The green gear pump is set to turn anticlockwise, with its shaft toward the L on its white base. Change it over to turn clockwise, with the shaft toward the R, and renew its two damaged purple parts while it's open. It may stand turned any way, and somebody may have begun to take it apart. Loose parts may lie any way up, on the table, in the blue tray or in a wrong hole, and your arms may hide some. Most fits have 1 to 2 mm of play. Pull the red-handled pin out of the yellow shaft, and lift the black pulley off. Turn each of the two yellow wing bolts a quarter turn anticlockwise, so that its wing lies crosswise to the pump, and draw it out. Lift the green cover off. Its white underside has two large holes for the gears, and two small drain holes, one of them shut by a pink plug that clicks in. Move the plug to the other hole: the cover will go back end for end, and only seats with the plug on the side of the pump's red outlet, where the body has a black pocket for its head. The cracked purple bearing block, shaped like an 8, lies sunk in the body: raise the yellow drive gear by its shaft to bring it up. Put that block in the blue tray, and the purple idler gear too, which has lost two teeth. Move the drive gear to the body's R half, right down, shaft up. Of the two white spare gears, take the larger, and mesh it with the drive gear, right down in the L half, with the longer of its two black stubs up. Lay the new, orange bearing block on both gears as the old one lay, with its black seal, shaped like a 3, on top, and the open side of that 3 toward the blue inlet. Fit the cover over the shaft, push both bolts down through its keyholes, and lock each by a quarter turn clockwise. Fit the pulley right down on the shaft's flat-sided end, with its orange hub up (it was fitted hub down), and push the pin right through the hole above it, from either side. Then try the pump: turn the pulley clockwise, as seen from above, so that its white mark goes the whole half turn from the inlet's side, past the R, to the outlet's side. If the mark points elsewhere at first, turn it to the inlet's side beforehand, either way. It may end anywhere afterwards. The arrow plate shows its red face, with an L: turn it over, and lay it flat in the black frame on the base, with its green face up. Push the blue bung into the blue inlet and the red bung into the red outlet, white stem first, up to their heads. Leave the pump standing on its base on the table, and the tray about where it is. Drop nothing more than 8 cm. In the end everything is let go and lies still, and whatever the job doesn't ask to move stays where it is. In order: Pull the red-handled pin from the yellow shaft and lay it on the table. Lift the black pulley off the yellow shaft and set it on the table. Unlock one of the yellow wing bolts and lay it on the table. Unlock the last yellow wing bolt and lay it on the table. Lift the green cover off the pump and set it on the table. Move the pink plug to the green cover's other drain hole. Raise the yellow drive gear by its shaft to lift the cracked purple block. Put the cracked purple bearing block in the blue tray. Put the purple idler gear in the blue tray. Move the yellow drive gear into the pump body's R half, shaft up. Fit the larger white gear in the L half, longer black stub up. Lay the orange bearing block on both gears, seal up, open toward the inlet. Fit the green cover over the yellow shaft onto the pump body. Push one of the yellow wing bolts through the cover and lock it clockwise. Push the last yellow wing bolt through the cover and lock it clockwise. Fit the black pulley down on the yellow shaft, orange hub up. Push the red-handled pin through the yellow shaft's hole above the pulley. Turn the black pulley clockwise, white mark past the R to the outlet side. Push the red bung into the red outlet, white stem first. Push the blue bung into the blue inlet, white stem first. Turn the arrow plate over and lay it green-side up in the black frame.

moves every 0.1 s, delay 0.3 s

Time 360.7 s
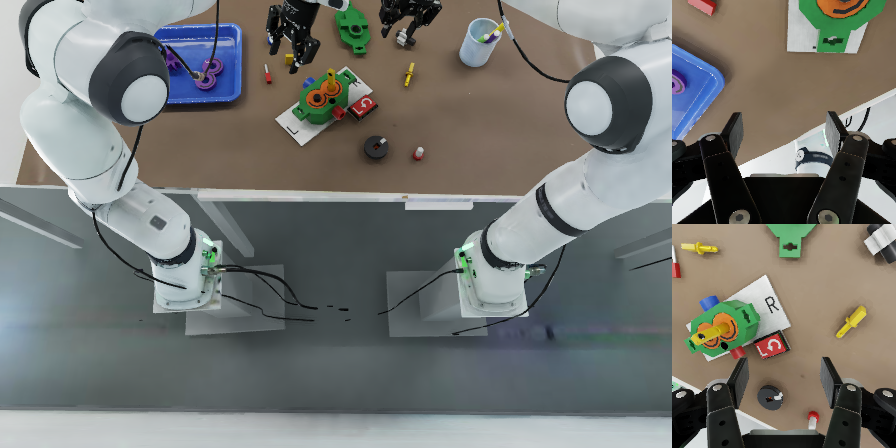C572 R539706440471596495593529524066e602611336 L469704415464588470568503427068e420617346

R477523539508503499500 L454493472500502495500
R480518531507502500500 L464494476500502495500
R478520532507502499500 L467498478500502495500
R477521535507503500500 L470501479501502495500
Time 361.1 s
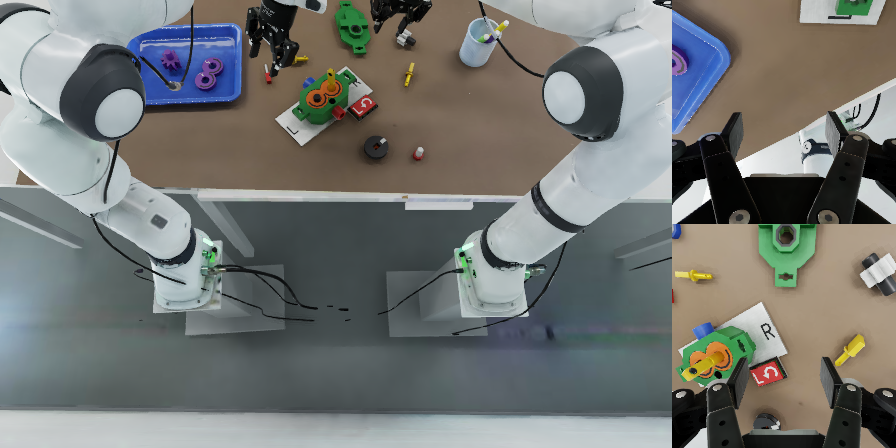C572 R536712449473596501594526523066e597613342 L458702411465589471568503427068e414613337

R476523539508504500500 L469504479501502495500
R480518531506503500500 L476503482500503496500
R479520532507503500500 L482504485500503496500
R478519533507504500500 L489504488500503497500
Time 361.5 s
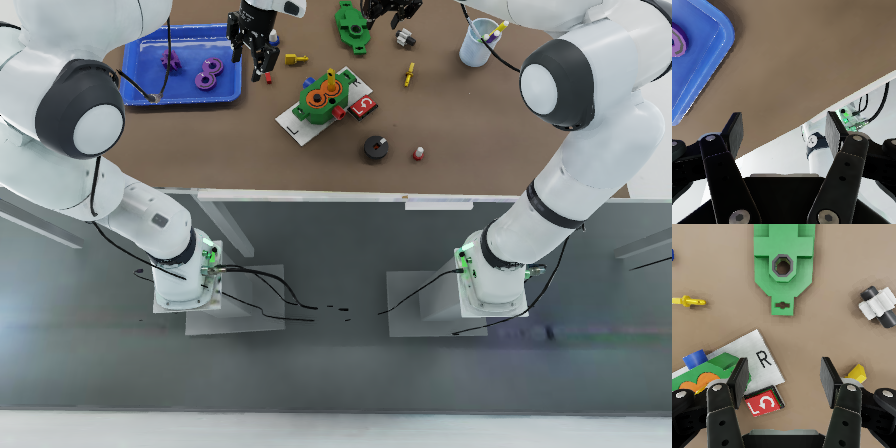C572 R533717457474596507594524524066e592616347 L451701407466589471568502427068e409612331

R477518534508504500500 L492506491500503497500
R479516529506504500500 L493505492500503497500
R480516524505504500500 L494502493500503497500
R482515520504504501500 L494499493500503497500
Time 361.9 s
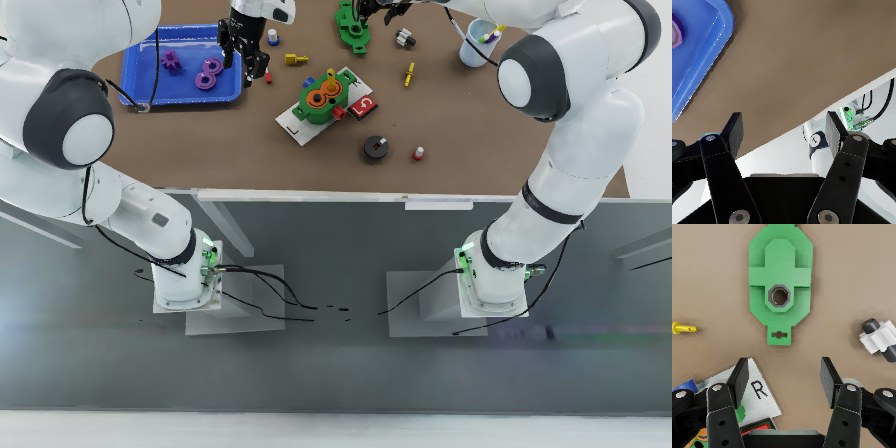C572 R529724467476596514595520524066e586620353 L446704405467590471568502427068e407611327

R483514517504503501500 L494497494500502497500
R485512514503503501500 L495497494501502497500
R485510512503503502500 L495497494501502497500
R486508511503503502500 L495496494501503497500
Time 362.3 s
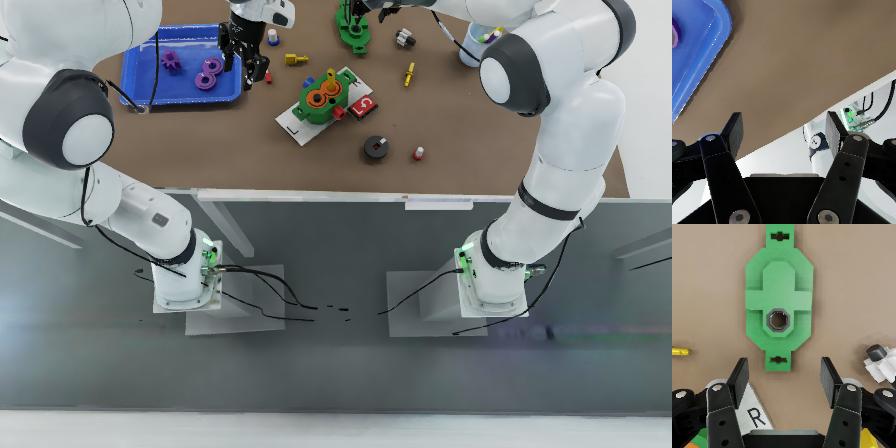C572 R526729473478596517596518523066e582624358 L446705404466590471568502427068e407611327

R487507509502503502500 L494496494500502497500
R488508507502503502500 L494496493500502497500
R488508506502503502500 L494496493500502497500
R488507506502503502500 L495496493500503497500
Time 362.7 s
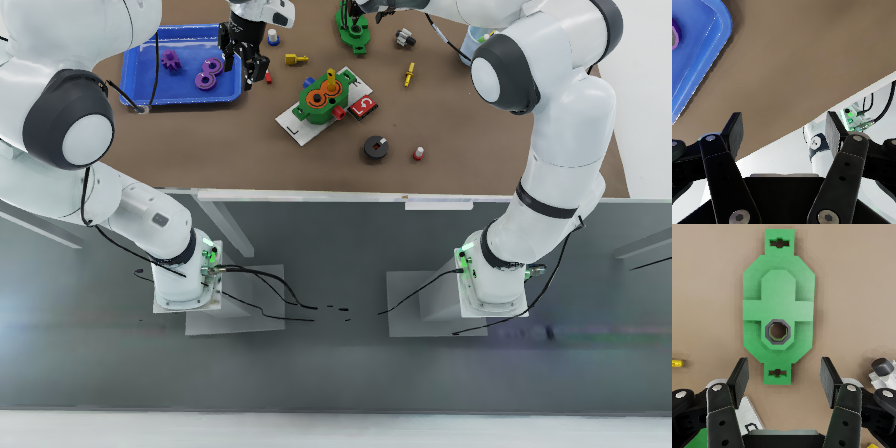C572 R525732475478596519596517523066e580626360 L446705405467590471568502427068e407611327

R489504505501503502500 L495496493500503497500
R489502504501503503500 L495496493500503497500
R490500504501503503500 L495496493500503497500
R490500503501503502500 L495496493500503497500
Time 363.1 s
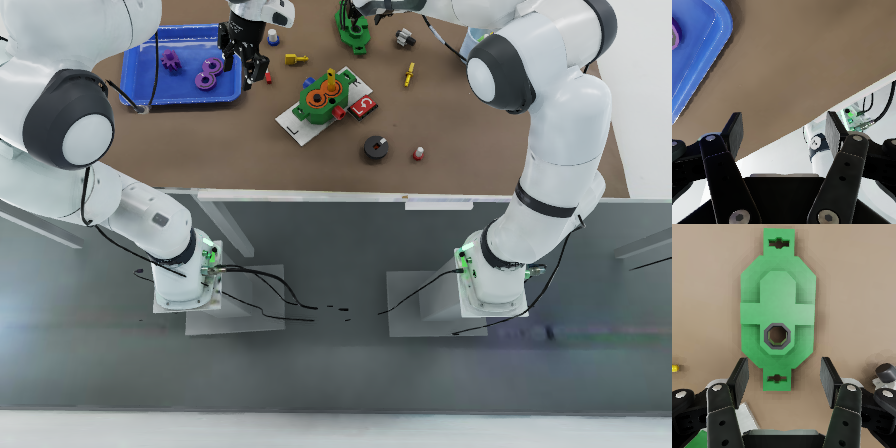C572 R525734475479596519596517523066e579627361 L446705405467590471568502427068e407611327

R491500503502502502500 L495496494501502497500
R491500503501502502500 L497497495
R491500503501502502500 L500499496
R491500503501502502500 L502501497
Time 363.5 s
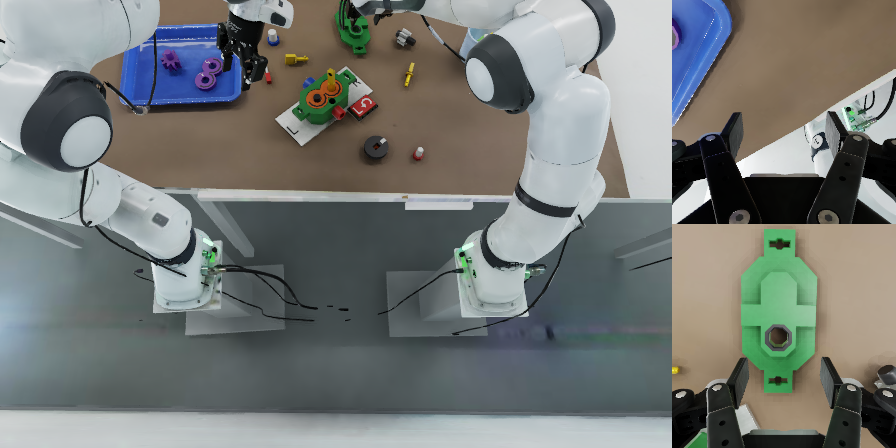C572 R524734476478596519596517523066e579627361 L445705404467590471567501426068e406611326

R491501503501502502500 L503502498
R492501503501502502500 L503502499
R493501503501502502500 L503502499
R494501503501503502500 L503501499
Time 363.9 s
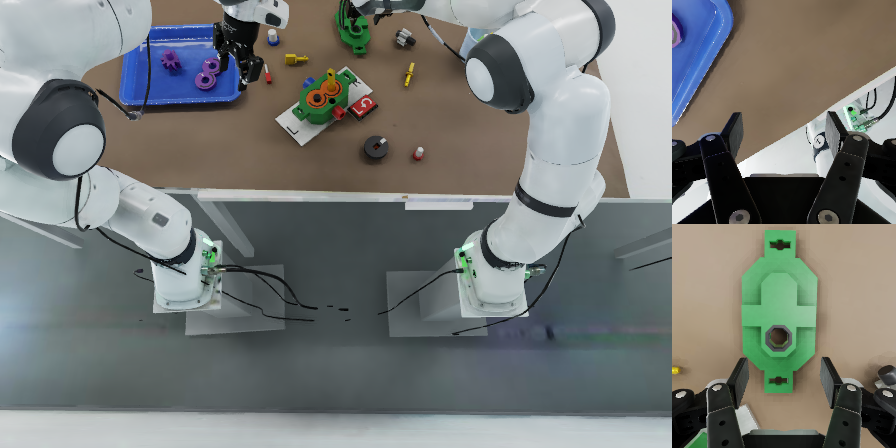C572 R524734476478596519596517523066e579627361 L444704403468591473567501425068e405611323

R495500503501503502500 L503501499
R495500503501502502500 L503500499
R495500503502502502500 L504500499
R495500503 L503500499
